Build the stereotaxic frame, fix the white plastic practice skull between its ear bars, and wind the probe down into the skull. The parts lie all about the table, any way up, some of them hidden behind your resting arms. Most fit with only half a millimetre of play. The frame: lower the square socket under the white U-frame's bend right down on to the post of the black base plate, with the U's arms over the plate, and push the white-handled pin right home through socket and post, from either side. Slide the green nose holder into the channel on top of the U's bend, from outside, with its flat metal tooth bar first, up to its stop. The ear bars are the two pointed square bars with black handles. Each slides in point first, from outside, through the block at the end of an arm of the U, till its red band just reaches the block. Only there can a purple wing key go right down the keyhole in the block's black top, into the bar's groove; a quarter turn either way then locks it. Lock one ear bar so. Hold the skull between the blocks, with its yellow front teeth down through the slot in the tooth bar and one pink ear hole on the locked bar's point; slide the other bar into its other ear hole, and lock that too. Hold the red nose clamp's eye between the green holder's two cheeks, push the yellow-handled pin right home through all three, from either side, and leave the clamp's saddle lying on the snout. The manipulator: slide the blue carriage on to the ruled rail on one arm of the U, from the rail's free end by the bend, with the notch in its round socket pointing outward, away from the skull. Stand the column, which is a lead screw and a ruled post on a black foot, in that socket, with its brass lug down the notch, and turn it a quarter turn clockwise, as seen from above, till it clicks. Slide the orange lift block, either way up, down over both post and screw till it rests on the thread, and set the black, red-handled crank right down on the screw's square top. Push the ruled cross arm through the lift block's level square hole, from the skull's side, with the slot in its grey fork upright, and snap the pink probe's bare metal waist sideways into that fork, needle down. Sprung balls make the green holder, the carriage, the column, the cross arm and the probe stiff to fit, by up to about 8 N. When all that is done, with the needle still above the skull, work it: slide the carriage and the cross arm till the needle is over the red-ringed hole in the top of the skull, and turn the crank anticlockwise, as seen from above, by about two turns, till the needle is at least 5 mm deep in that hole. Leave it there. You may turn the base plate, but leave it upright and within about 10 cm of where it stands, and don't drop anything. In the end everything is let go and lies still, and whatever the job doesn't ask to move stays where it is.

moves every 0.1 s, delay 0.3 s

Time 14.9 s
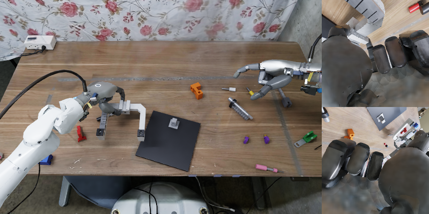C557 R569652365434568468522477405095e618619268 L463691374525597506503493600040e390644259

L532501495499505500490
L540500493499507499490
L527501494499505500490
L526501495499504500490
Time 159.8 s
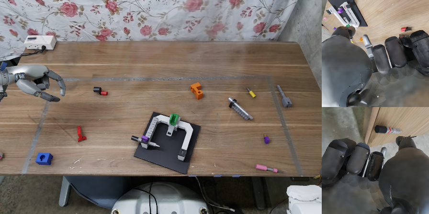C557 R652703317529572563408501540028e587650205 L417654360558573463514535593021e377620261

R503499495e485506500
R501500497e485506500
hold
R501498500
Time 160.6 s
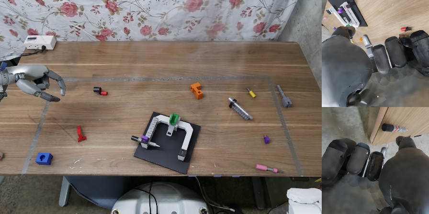C557 R652703314531573561410502543028e579653205 L417654360558573463514535593021e377620261

R503510504
R505518509
R503517508
R502514507e486510511
R502513507e483511511
R501514506
R502509505
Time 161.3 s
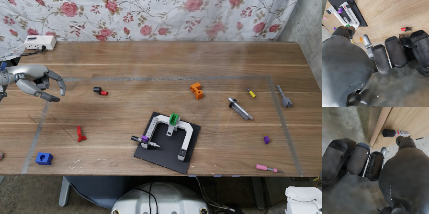C557 R654708316531573561410503543028e578655208 L417654360558573463514535593021e377620261

R500506503
R500505503e492505505
R501506503e490505506
R501507502
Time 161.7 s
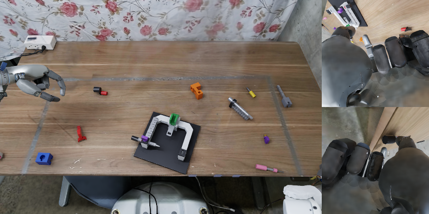C557 R655713318531573561410502543028e574658211 L417654360558573463514535593021e377620261

R502505502
R501504502
R501503502
R500503502
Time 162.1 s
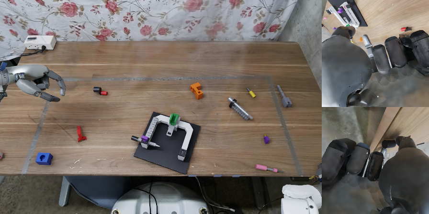C557 R655715319531573561410502543028e573659213 L417654360558573463514535593021e377620261

R499502502e494503503
R499501501e494502502
R499501500500500501470
R499501500500500501470
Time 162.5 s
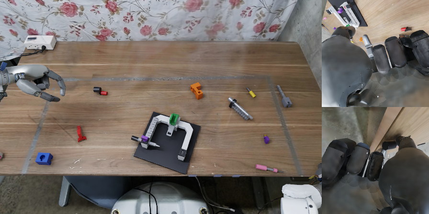C557 R655715320531573561410502543028e572660214 L417654360558573463514535593021e377620261

R500502498499500501489
R500502499499500501489
R500502499500500501489
R500502499
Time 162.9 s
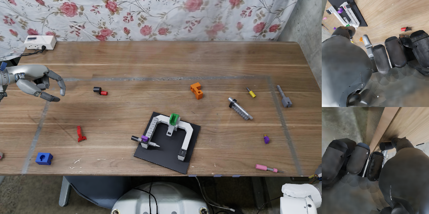C557 R655715320531573561410501543013e571660214 L417654360558573463514535593021e377620261

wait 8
R499498499
R499494499
R500485500
R501475501
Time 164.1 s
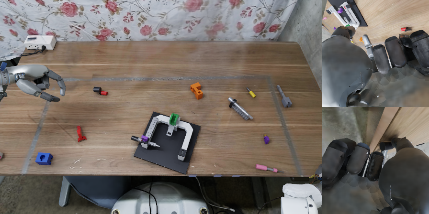C557 R655715320530573562410501543013e571660214 L417654360558573463514535593021e377620261

R503460503
R503451504
R503464505501500497490
R503481505502500497490
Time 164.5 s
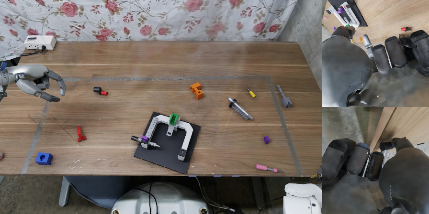C557 R654710318528575560410499543013e572659212 L417654360558573463514535593021e377620261

R502491504
R502492504
R502492504
R502492504
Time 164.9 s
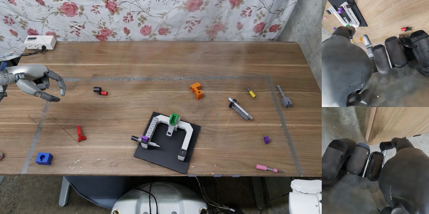C557 R655702319529574560410500543013e573659211 L417654360558573463514535593021e377620261

R501494503
R500496502
R500497501
hold
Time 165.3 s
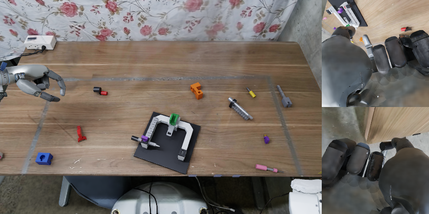C557 R655701319530573561410501544013e573659211 L417654360558573463514535593021e377620261

hold
hold
hold
R486500500497495506490
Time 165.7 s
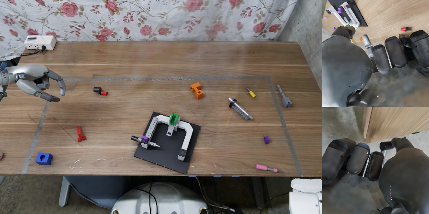C557 R655701319530573561410501543013e574658211 L417654360558573463514535593021e377620261

R473501501495491512490
R469498499494489513490
R469497499494489513490
R469496498494490513490
R469496499495490513490
R469497499495490513490
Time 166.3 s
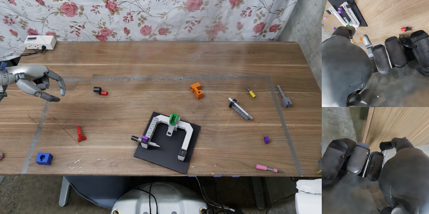C557 R642702320507582557406486530013e579655207 L417654360558573463514535593021e377620261

R470498498494490513490
R470498499494489513490
R471497499494489513490
R471498498494490512490
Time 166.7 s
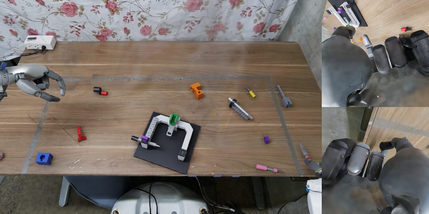C557 R628702320481585550407469518013e587650206 L417654360558573463514535593021e377620261

R479497496494491510490
R478499497494491512490
R473501498494491513490
R472501498494490513490e528473512
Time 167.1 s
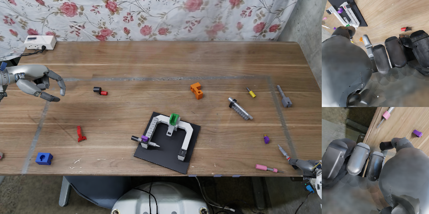C557 R613701320457582538413452506013e600641208 L417654360558573463514535593021e377620261

R471501498493490513490e528470514
R474501499493490512490
R472501499494490513490
R469502498494490514490
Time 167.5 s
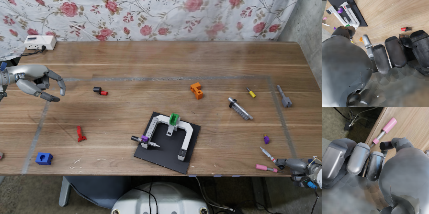C557 R600701319437574522424435499013e611631212 L417654360558573463514535593021e377620261

R468504497493490514490e520470522
R468503498493490514490e519468526
R471504498493490513490
R470505497493490514490
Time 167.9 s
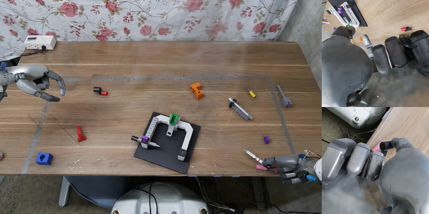C557 R586701320421561505439421494013e618622221 L417654360558573463514535593021e377620261

R468503499494490514490
R469503499494490514490
R468503499493490514490
R469504499493490513490
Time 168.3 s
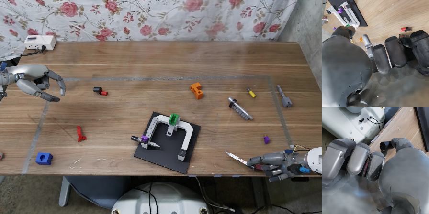C557 R573701319411544488456410493013e623613234 L417654360558573463514535593021e377620261

R469504499494490513490e496515531
R484505498496494508490e495526511
R479502499496495509490
R479500501496494509490
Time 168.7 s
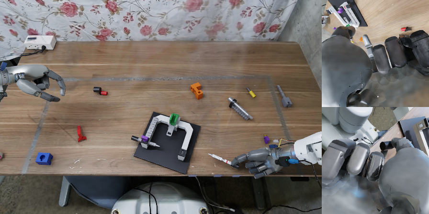C557 R560701319408526470474403495013e624611247 L417654360558573463514535593021e377620261

R478500501496494509490
R487501500497497505490e493519506
R490501501498499503490e493517502
R489499503499499503490
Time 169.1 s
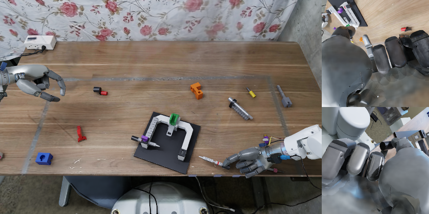C557 R552702319409513462487401499013e621620252 L417654360558573463514535593021e377620261

R490498504
R492499502499499502490
R493500501
R493501502
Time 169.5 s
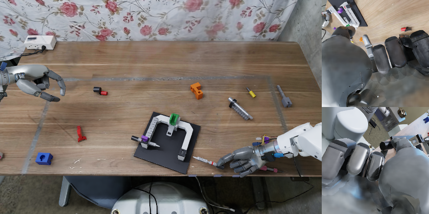C557 R548702319409509460490401500013e619625254 L417654360558573463514535593021e377620261

R492500502
R492500502
R494499501
R497499501
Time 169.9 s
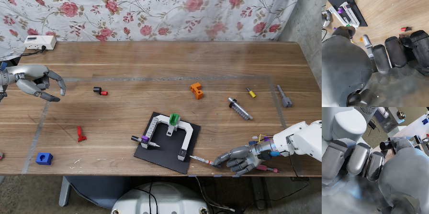C557 R546702320409508459490400501013e618627255 L417654360558573463514535593021e377620261

hold
hold
hold
hold
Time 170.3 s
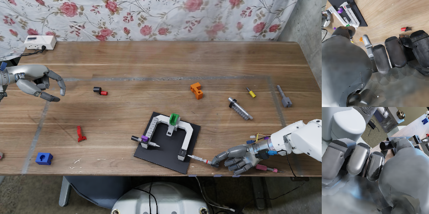C557 R544702321409508459491400501013e617628256 L417654360558573463514535593021e377620261

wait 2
R499500500
R498501500499499500490
R497501501
R497500501499499499490
R497500501
R497500501
R498500500
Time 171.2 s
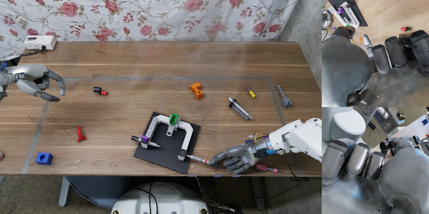C557 R543702321410508458490400502013e617628257 L417654360558573463514535593021e377620261

R498500501
R498500501
R498500501
R498501501
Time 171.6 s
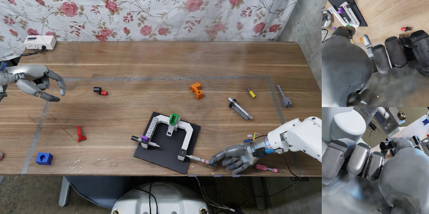C557 R542702321410508458490401502013e616629258 L417654360558573463514535593021e377620261

R497500501
R496500501
R495500501
R494500502
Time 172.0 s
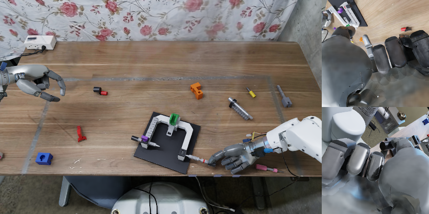C557 R542702321410508458490401502013e616629259 L417654360558573463514535593021e377620261

R495500502
R495500502e501497505
R495500502e501497505
R498500501
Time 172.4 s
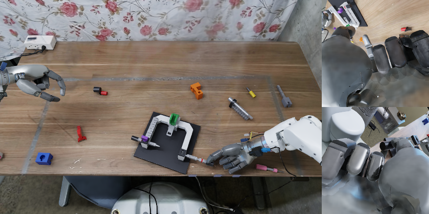C557 R540702322410508458490401502013e616630259 L417654360558573463514535593021e377620261

hold
hold
hold
R498500500
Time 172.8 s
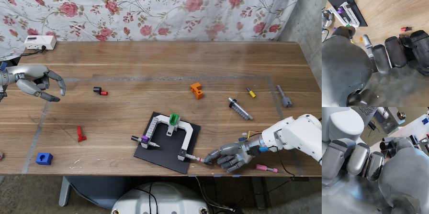C557 R539702323410508458490401502013e615630260 L417654360558573463514535593021e377620261

R497500501
R496499501499501500490
R496499501
R496499501
R496499501
R497499501e502495504
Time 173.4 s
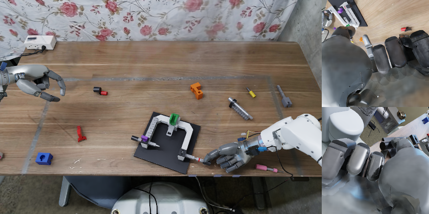C557 R538703323409508458489401503013e615630261 L417654360558573463514535593021e377620261

R497499501e503494504
R499500501
R497499501
R497499501
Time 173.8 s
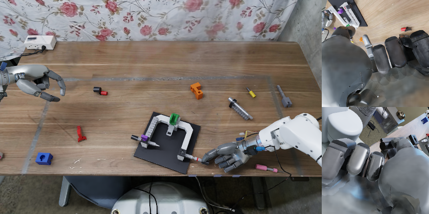C557 R536702323409508459489401503013e615630262 L417654360558573463514535593021e377620261

R497499501
R498499501
hold
hold
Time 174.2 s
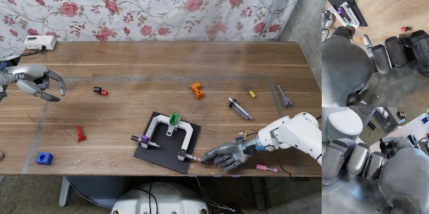C557 R536702323409508458489401503013e615629262 L417654360558573463514535593021e377620261

hold
R497499502
R494499502
R493500502500500499490
R493500502
R495499502
R497499501e502495505
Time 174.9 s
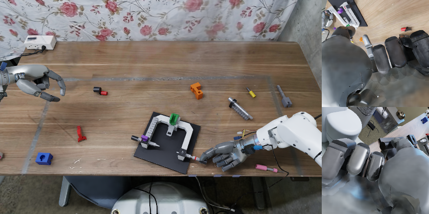C557 R534702324409509459489401503013e614630263 L417654360558573463514535593021e377620261

R497500501e503493505
R499500501
hold
hold
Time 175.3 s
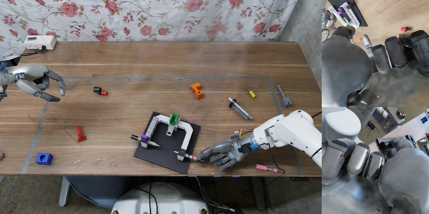C557 R532702325409509459489401503013e614630264 L417654360558573463514535593021e377620261

hold
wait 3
L487507496499496505540
L474514491498492511540
L481511492498494509519
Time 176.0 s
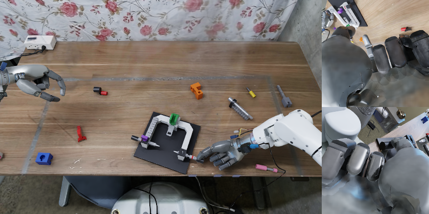C557 R532702325409509458489401503013e614629265 L417654360558573463514535593021e376619259

L482510491498495509500e497499485
L476514490498493512500e498502481
L483508493499494508500
L483506494499494508500
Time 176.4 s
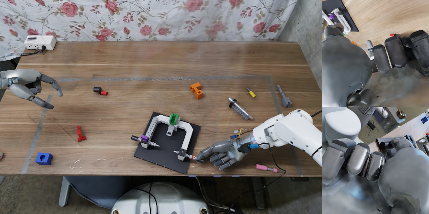C557 R532702325409509458489401503013e614629265 L408660357550580466500539592060e374615254

L475512491498492512500e500505484
L482509493498495508500e502511489
L485507493499495507500
L475512492499492512500
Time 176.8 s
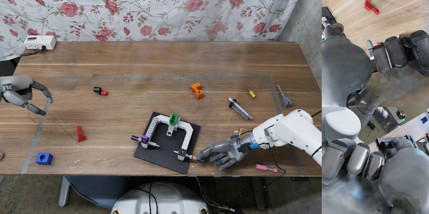C557 R532702325409509458489401503013e614629265 L398665354540586468484541590060e373615247

L483509493499494508500
L484508493499495507500
L475513491498492511500e502508488
L483511492498494508500e503509491
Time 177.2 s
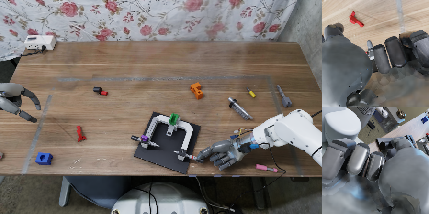C557 R532702325409509458489401503013e614629265 L391669351533589469472540587060e374618242

L486510492499495508500
L476513491498492512500
L484511492498494507500
L484510493498495508500
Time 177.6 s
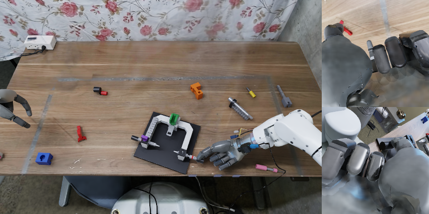C557 R532702325409509458489401503013e614629265 L382673348522593470459537583060e374619239

L475514491498492512500
L484511492498495508500
L485512492498495508500
L475514491498492512500e501503497
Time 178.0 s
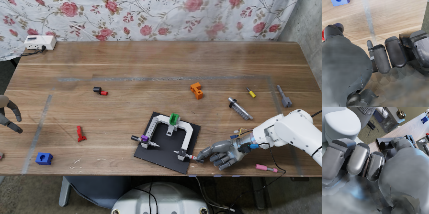C557 R532702325409509458489401503013e614629265 L372678344511594469444532577060e374619236

L485513491498495508500e502506497
L487514491498495507500
L477516491498492511500
L484513492498494508500
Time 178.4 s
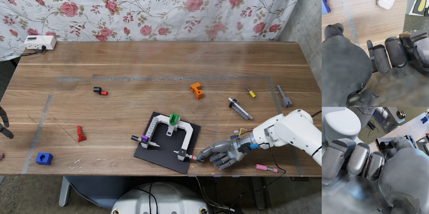C557 R532702325409509458489401503013e614629265 L364683341502594467435526571060e374619235

L485515491497495508500
L476516490497493512500
L483513491497494508500e502506504
L485513491498495507500e503509504
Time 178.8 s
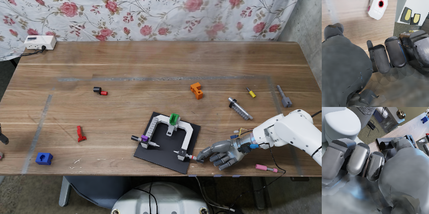C557 R532702325409509458489401503013e614629265 L356687339492593465425518564060e374619236

L483514493499494508500
L483515491497494508500
L490509495498497505500
L492507496499497504500e503510502
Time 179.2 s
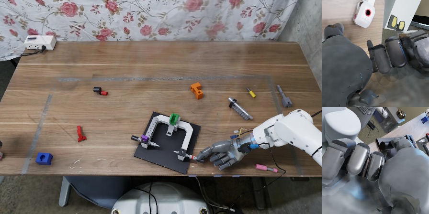C557 R532702325409509458489401503013e614629265 L348692335483591461418509556060e374620238

L490507496499497504500e504513502
L493509495499496503500
L493507496499497503500
L494506497499498503500
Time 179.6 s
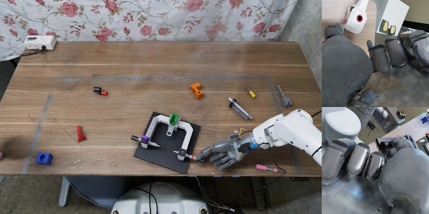C557 R532702325409509458489401503013e614629265 L343694334478588459415504552060e375621240

L494505496499498503500
L494505497499498502500
L494505497499498502500
L495503498e503508501
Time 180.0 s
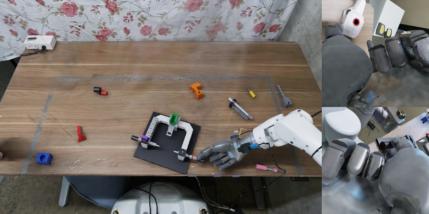C557 R532702325409509458489401503013e614629265 L340696333476587457413500549060e376624241

L499503498e503507499
L501502499
hold
hold
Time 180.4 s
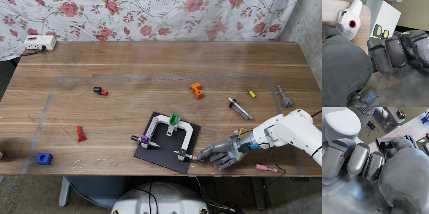C557 R532702325409509458489401503013e614629265 L339698332475586456412499548060e376625242

L498510496500499501500
L497519493
L499519492499499500500
L498515493499499501500
L497512496
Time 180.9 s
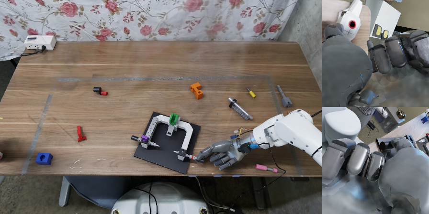C557 R532702325409509458489401503013e614629265 L338701331474586456412498547060e377627241

L499513495500499500500
L499509496
L499507497
L499507497
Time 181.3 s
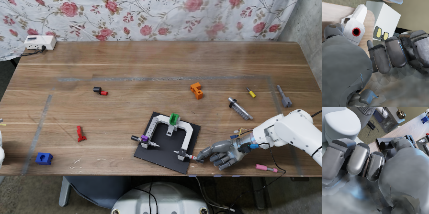C557 R532702325409509458489401503013e614629265 L337706329474585455412497547060e378629241

L499508497
L499509497
L499509497
L500505498
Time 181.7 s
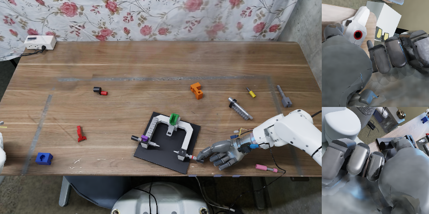C557 R532702325409509458489401503013e614629265 L337708328474586455411497546060e379631240

L500502499
L500501499500500500460
L501501499500500500460
L501501499500500500461
